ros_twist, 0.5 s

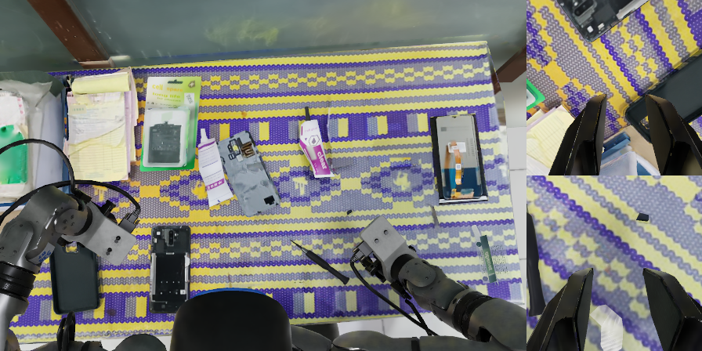R 168 -209 45, 45 37 -81, 63 -78 0, 35. L 203 233 120, -8 -11 -99, -81 59 0, 28. Camera 109 -22 937, 21 -1 -98, -4 -100 0

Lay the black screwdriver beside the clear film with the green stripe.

right_twist: {linear: {x: -0.014, y: 0.048, z: 0.001}, angular: {x: 0.03, y: -0.04, z: 0.13}}
right_gripper: {position: 0.035}
left_twist: {linear: {x: 0.000, y: 0.000, z: 0.000}, angular: {x: 0.00, y: 0.00, z: 0.00}}
left_gripper: {position: 0.030}
